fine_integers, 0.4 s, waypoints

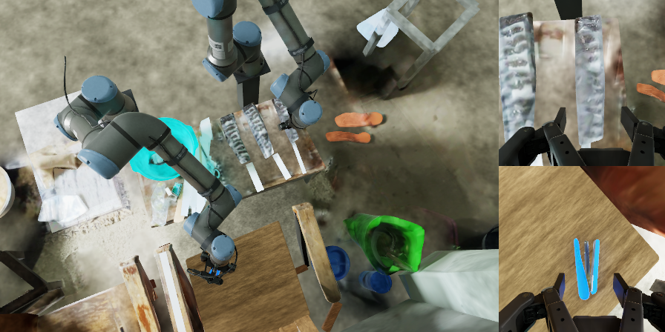R 773 -157 -35, 15 -24 -96, -70 -71 6, 62. L 369 347 67, -26 1 -97, 5 100 0, 70. Camera 785 -20 1427, -23 10 -97, 39 92 0
77278,-15716,-3471,27399,-11156,3471,6216,36905,34744,6742,-707,-28767,-77,6953

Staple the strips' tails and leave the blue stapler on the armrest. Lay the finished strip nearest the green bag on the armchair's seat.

77992,-16614,-7683,27471,-11028,3503,6238,35013,34753,2069,-694,-28760,-69,6921
